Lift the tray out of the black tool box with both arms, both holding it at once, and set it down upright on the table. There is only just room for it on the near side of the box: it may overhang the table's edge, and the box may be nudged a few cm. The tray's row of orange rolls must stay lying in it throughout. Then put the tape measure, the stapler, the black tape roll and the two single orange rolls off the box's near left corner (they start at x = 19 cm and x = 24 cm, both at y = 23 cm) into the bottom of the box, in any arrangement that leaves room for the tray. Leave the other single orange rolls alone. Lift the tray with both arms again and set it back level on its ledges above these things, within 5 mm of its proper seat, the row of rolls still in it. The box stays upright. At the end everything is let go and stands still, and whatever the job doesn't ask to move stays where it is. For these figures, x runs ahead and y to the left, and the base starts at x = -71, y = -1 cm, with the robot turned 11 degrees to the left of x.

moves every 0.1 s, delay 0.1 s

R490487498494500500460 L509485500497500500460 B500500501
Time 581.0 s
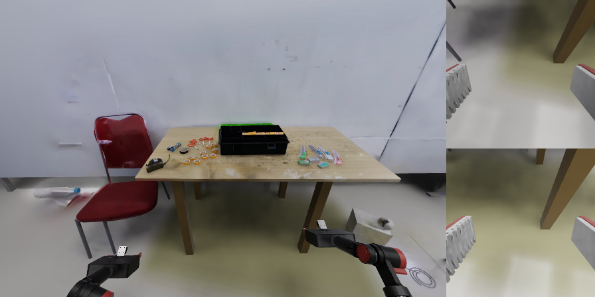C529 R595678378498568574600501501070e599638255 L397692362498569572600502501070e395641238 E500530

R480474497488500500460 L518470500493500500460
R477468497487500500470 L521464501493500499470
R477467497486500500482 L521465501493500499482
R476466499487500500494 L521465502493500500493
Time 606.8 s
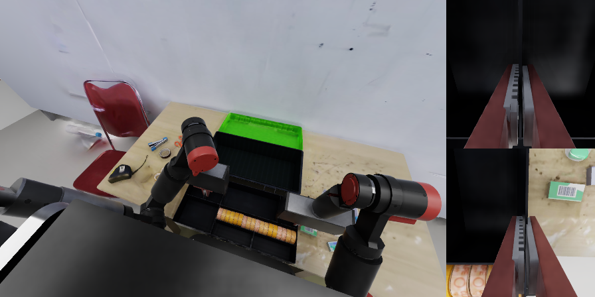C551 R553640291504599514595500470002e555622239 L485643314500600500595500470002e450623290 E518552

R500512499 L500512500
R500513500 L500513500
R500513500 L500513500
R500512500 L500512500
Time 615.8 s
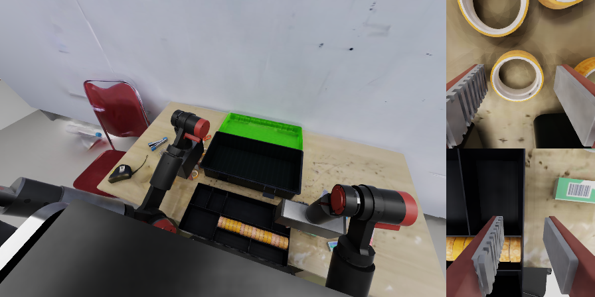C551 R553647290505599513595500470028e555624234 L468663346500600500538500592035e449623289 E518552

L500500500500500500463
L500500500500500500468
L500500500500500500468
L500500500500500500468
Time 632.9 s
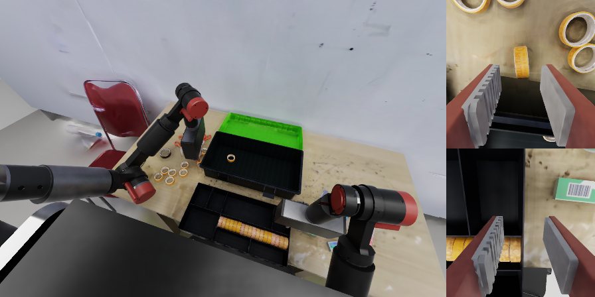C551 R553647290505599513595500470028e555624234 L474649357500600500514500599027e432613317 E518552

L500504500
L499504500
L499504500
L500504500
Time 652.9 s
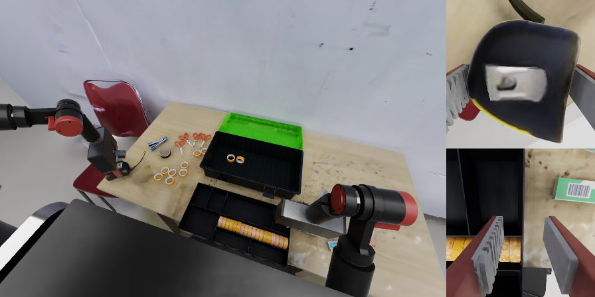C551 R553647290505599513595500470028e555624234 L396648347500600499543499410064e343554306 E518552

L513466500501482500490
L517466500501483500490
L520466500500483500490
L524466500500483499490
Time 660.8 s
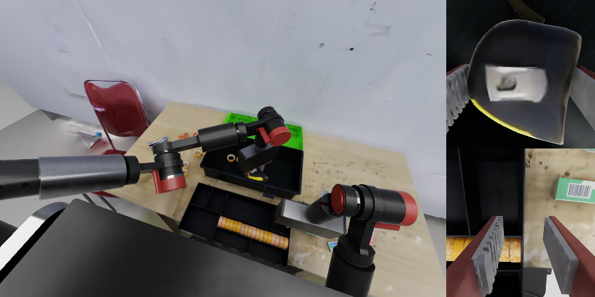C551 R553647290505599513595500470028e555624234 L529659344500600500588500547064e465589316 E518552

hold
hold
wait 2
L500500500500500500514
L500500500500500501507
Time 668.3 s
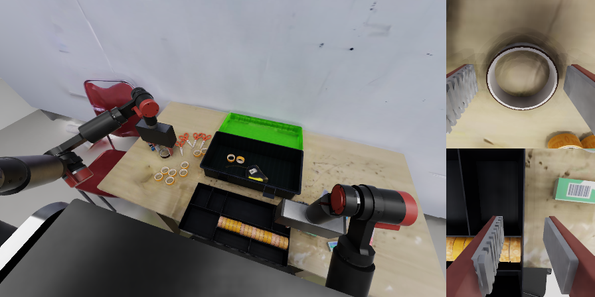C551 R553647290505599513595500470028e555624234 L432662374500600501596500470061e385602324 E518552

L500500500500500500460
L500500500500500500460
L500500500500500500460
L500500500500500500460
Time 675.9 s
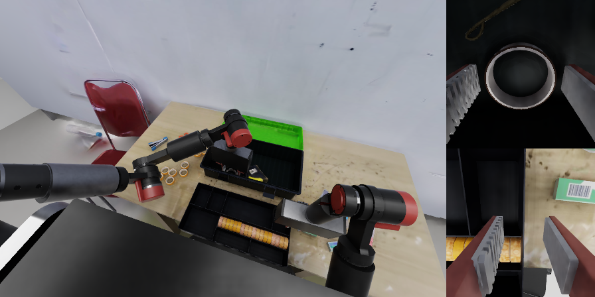C551 R553647290505599513595500470028e555624234 L507661346500600500590500457058e445606318 E518552

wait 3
L499489500
L499479500
L497470502500508500500
L494464504500516500500
L490462507501511500500
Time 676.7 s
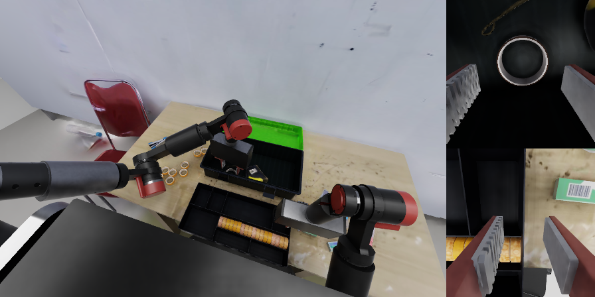C551 R553647290505599513595500470028e555624234 L505649346500600500584500446058e446602321 E518552

L487463508501505500500
L484463509
L481462511
L478463512
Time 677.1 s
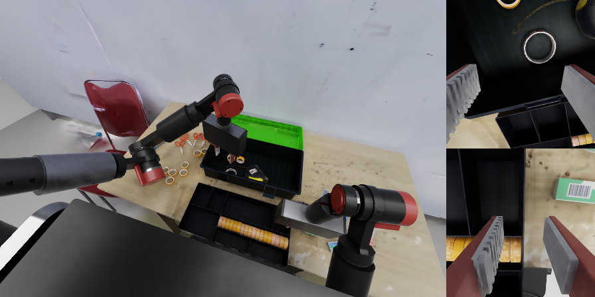C551 R553647290505599513595500470028e555624234 L496631350500600501582500443058e443596327 E518552

L475463514
L485479508
L497495502
hold
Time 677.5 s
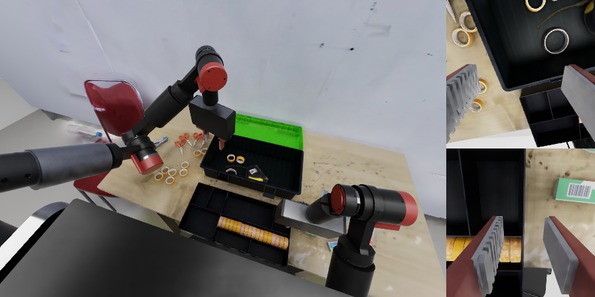C551 R553647290505599513595500470028e555624234 L491624354500600501582500443058e441592330 E518552

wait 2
L497504503e495501502
L487513513499503500500e483503506
L472525524498506500500e466504510
L457535533497506501500e451504512
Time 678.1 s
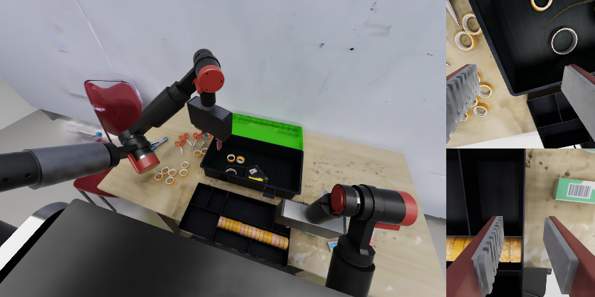C551 R553647290505599513595500470028e555624234 L486629359501600500579499438058e432593332 E518552

L443540539498507501500e440502512
L432540542499508500500e432499508
L422537541499507500500e430494504
L419531537500505499500e431490499
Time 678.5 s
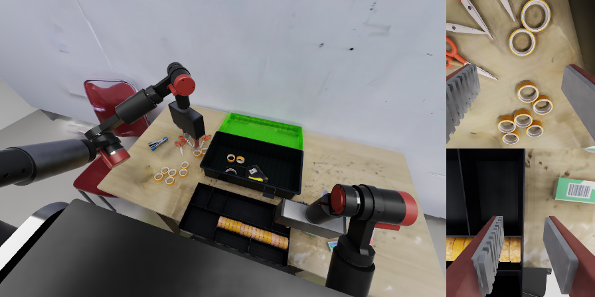C551 R553647290505599513595500470028e555624234 L458646376500600497570498429058e407592335 E518552

L420524533502504500500e437486495
L428517526503504500500e448485493
L442510519502503500500e460487493
L465504511e478491496
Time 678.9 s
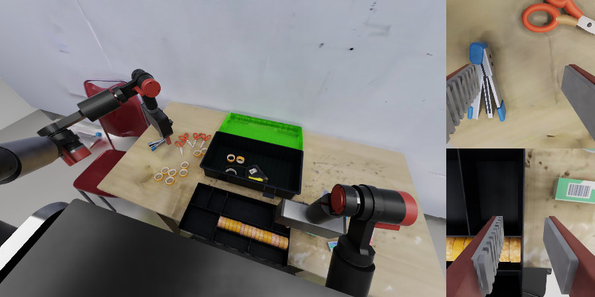C551 R553647290505599513595500470028e555624234 L426654387500600500565500424058e385588333 E518552

L487501504e492497498
L498500500
L500500500
hold
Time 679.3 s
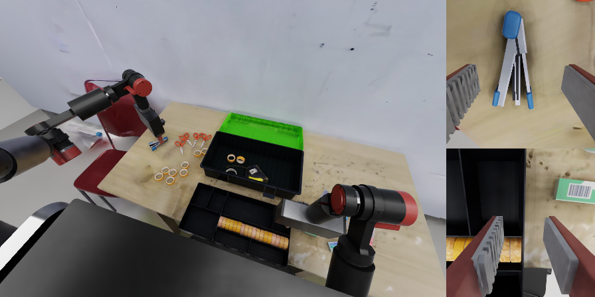C551 R553647290505599513595500470028e555624234 L424655388500600500565500424058e381586332 E518552

hold
L500503501501502500488
L500505502501503500488
L500506502500503500495
L501505502
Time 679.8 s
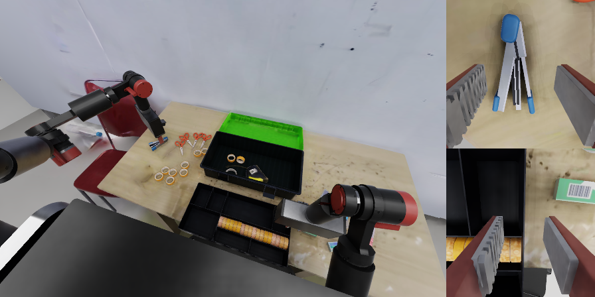C551 R553647290505599513595500470028e555624234 L424656389501600501563500422047e381586332 E518552

L501504501500501500500
L500504501500502500500
L500504501
L500504501
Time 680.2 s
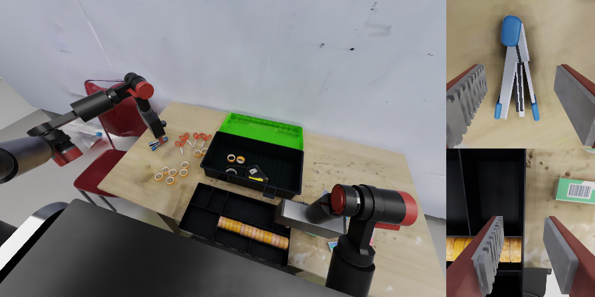C551 R553647290505599513595500470028e555624234 L424658389501600501561500421047e382587332 E518552

L500504501500501500500
L500504501500502500500
L500503501
L500503500
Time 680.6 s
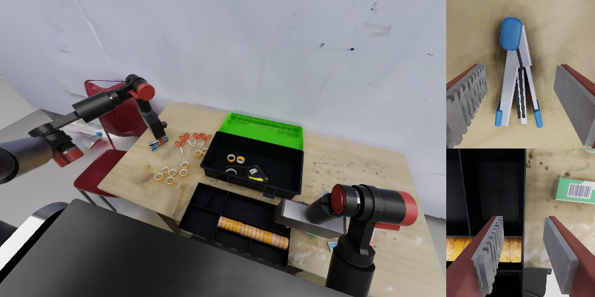C551 R553647290505599513595500470028e555624234 L424660390501600501560500420047e383587332 E518552

L500504500
L500504500
L500504500
L500504500
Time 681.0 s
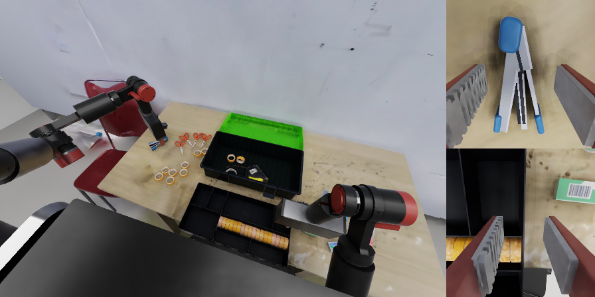C551 R553647290505599513595500470028e555624234 L424661390501600501560500420047e383588332 E518552

L500502500
hold
hold
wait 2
L500500500500500500460
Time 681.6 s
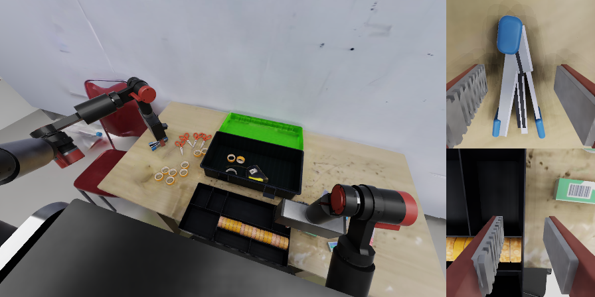C551 R553647290505599513595500470028e555624234 L424662390501600501560500420047e383588332 E518552

L500500500500500500460
L500500500500500500463
L500500500500500500475
L500500500500500500478
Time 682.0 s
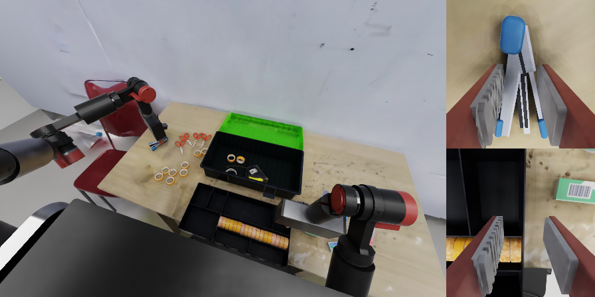C551 R553647290505599513595500470028e555624234 L424662390501600501560500420023e383588332 E518552

L500500500500500500478
L500500500500500500478
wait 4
L501490500
L502481499
L505473498500492501490
L507467497500484501490
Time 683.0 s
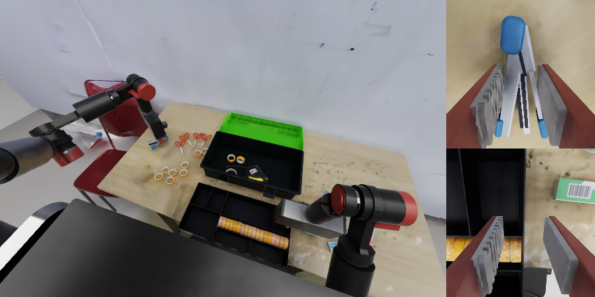C551 R553647290505599513595500470028e555624234 L425656389499600500564501423023e383586333 E518552

L512465495501484500490
L515466493501486500490
L519466491500493500490
L523466490
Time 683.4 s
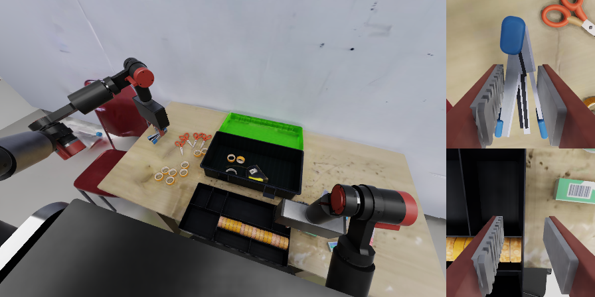C551 R553647290505599513595500470028e555624234 L431641386499600501577501437022e385583335 E518552

L514481495
L503496499
hold
hold
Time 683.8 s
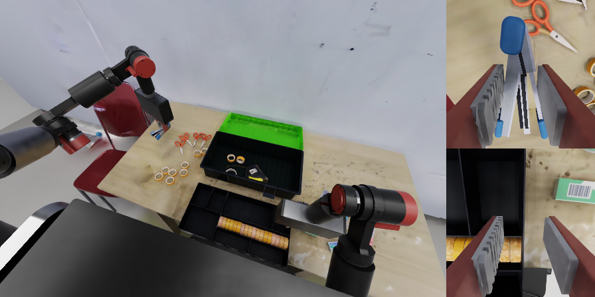C551 R553647290505599513595500470028e555624234 L436635385500600501577501437022e390581337 E518552

hold
L505500499e504501501
L518503496499497500490e515506502
L536506491499494500490e529512503
L551507485499492500490e541516502
L562506479499491500490e551518500
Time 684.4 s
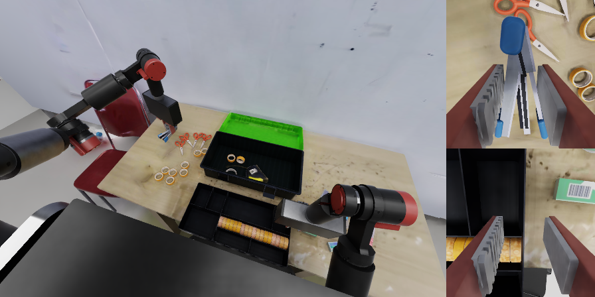C551 R553647290505599513595500470028e555624234 L449637381500600500583500444022e400585337 E518552

L568504473500490500490e557517496
L570500469500489500490e560515492
L568496467500489500490e560511488
L563493466501490499490e555508485
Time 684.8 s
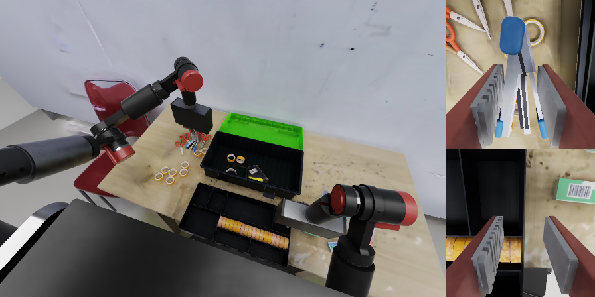C551 R553647290505599513595500470028e555624234 L479638369499600499591500459022e424591335 E518552

L553491468501492499490e546505485
L539492474500493499490e535502487
L522495485500496499490e519501492
L509498494e507500497
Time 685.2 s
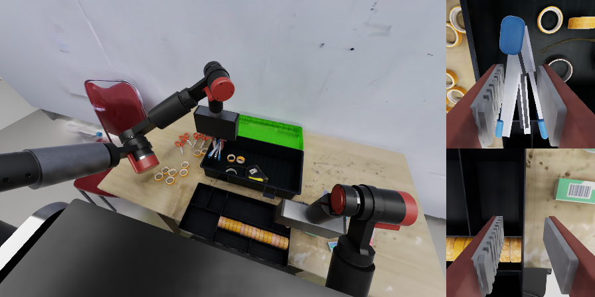C551 R553647290505599513595500470028e555624234 L496635358501600500595500469022e439592331 E518552

L501499499
hold
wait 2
L500506500
L500512500
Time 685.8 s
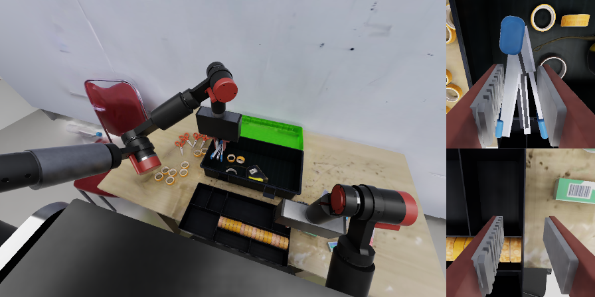C551 R553647290505599513595500470028e555624234 L496636358501600500595499469022e440593330 E518552

L500513499
L500513500
L500514500
L500514500
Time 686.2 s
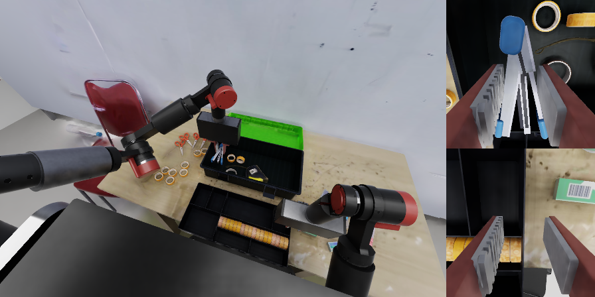C551 R553647290505599513595500470028e555624234 L496642358501600500595499470022e439596329 E518552

L500514500
L500514500
L500513500
L500512500
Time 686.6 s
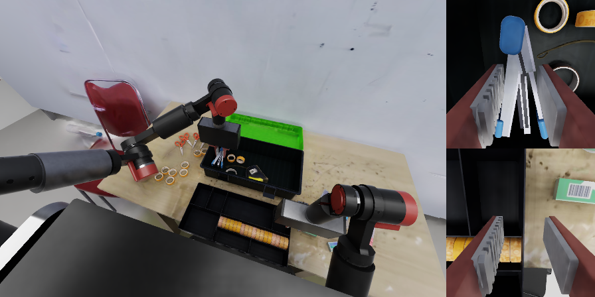C551 R553647290505599513595500470028e555624234 L496648358501600500595499470022e438598328 E518552

L500511500
L500510500
L500509500
L500508500
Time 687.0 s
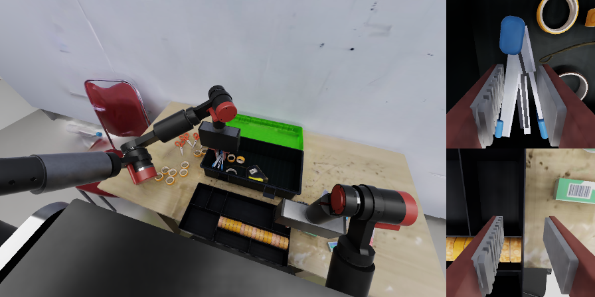C551 R553647290505599513595500470028e555624234 L496652358501600500595499470022e437600327 E518552

L500508500
L500507500
L500506500
L500505500
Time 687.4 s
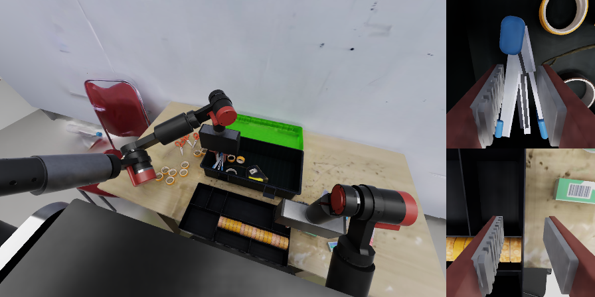C551 R553647290505599513595500470028e555624234 L496655358501600500595499470022e437601326 E518552

L500505500
L500504500
L500503500
L500503500
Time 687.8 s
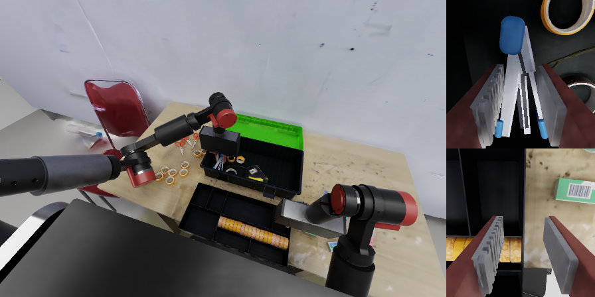C551 R553647290505599513595500470028e555624234 L496657358501600500595499470022e437602326 E518552

L500504500
L501504500
L500504500
L500504500
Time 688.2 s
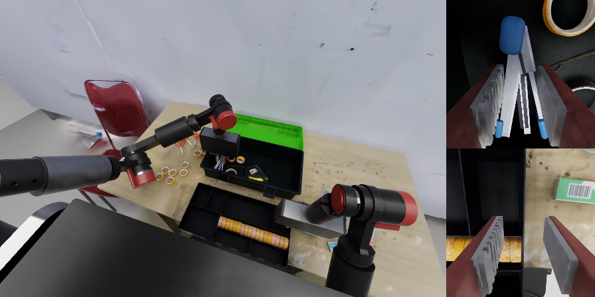C551 R553647290505599513595500470028e555624234 L496659358501600500595499470022e437602325 E518552

L500504500
L500504500
L500504500
L500504501
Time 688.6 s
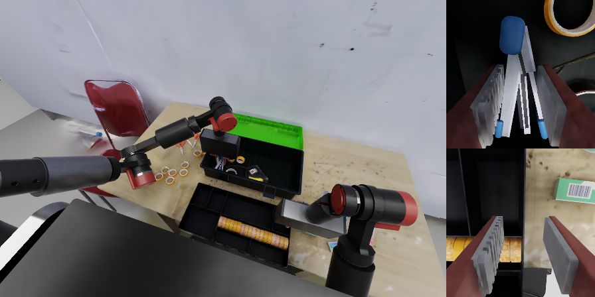C551 R553647290505599513595500470028e555624234 L496660358501600500595499470022e436603325 E518552

hold
hold
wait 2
L500500499501500500514
L500500499500500500514
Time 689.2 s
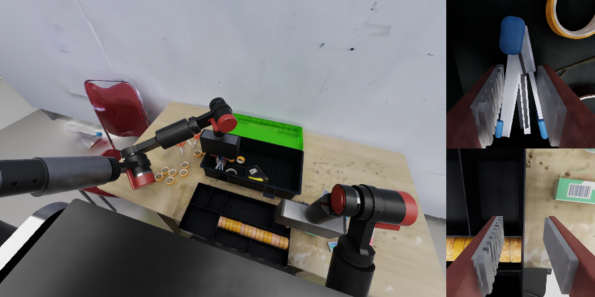C551 R553647290505599513595500470028e555624234 L496661358501600500595500470030e436603325 E518552

L500500500500500500510
hold
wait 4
L500489499
L499478499
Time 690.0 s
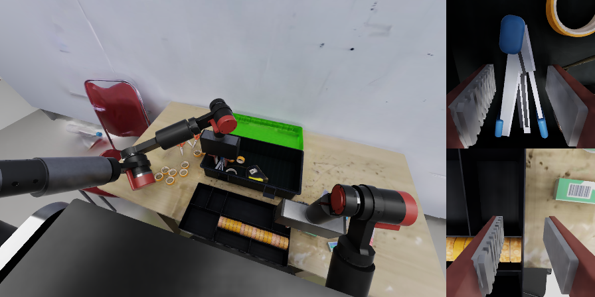C551 R553647290505599513595500470028e555624234 L496659358500600501595500469035e436602325 E518552

L499470495
L498465491
L496463486
L495463483
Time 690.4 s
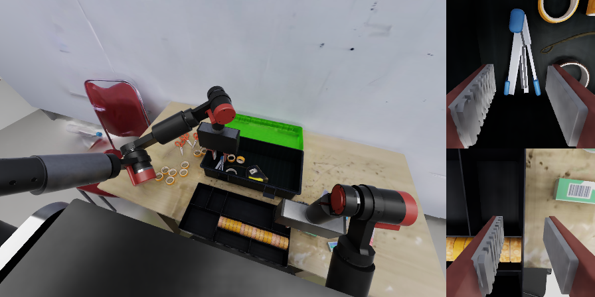C551 R553647290505599513595500470028e555624234 L495645354500600501595500470035e437600326 E518552

L494464478
L493463473
L496479484
L499496497
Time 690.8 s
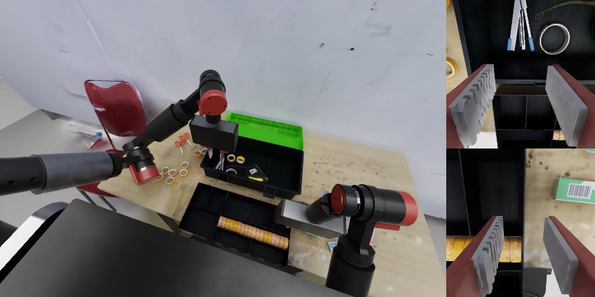C551 R553647290505599513595500470028e555624234 L493632345501600501595500469035e439599326 E518552

hold
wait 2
L499504495e499503498
L495514480501499501500e494514493
L490524462502499502500e488525486
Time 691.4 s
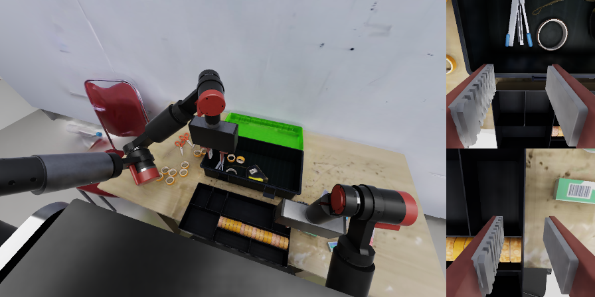C551 R553647290505599513595500470028e555624234 L492636339500600502596501471035e437604323 E518552

L486530447e484532480
L484529441499501500500e483533477
L485522445498502499500e484527479
L489513464498501499500e489516486
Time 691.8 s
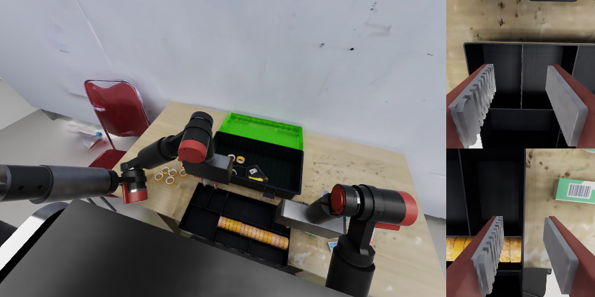C551 R553647290505599513595500470028e555624234 L486646316500600501595500470035e433613317 E518552

L495505486e495507494
L499501498
hold
hold
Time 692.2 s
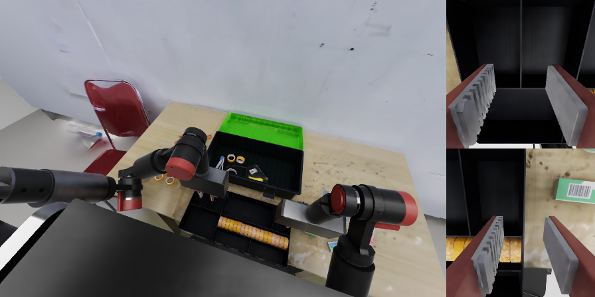C551 R553647290505599513595500470028e555624233 L485647314500600500595500470035e430616315 E518552

hold
R500503500 L500504500500500500494
R500507500 L500508500500500500494
R500508500 L500509501
R501506500 L500507501e504511485
R501506500 L500507500e506513481
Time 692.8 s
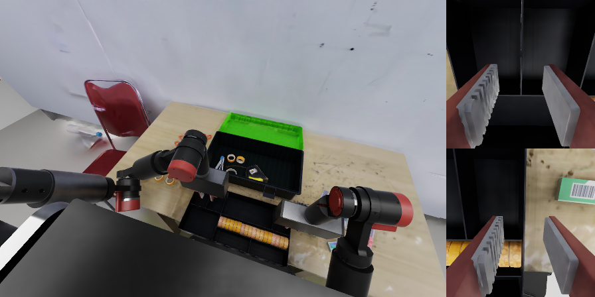C551 R553650290505599513595500470028e556625231 L485651315500600501595500470030e430618313 E518552

R500507500 L500509498
R500507500 L500509499
R501506500 L500507500
R500505500 L500506500e503508487
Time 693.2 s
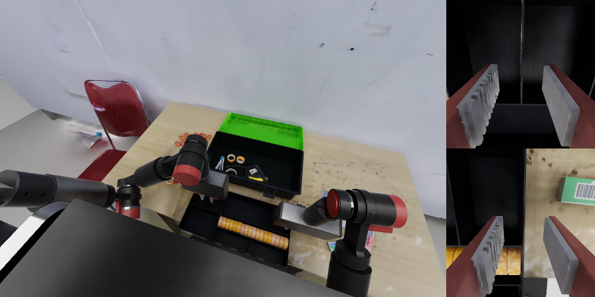C551 R553652291505599513595500470028e556626230 L485653315501600501596499471030e430621308 E518552

R500505500 L500506501e505509484
R500505500 L500506499
R500504500 L500505500
R500503500e505503499 L500504500
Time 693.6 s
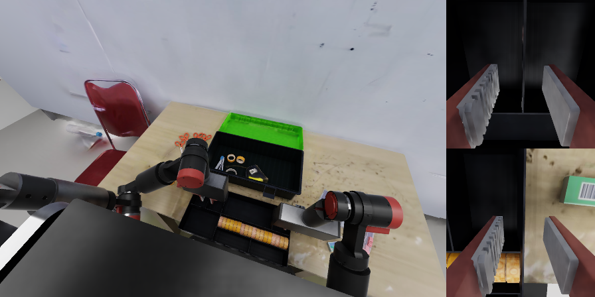C551 R553654291505599513595500470028e556626229 L485656315501600501595500470030e431624304 E518552

R500503500 L500504500e504505489
R501503500 L500503500e506506486
R500503499 L500503499
R500503500 L500504500
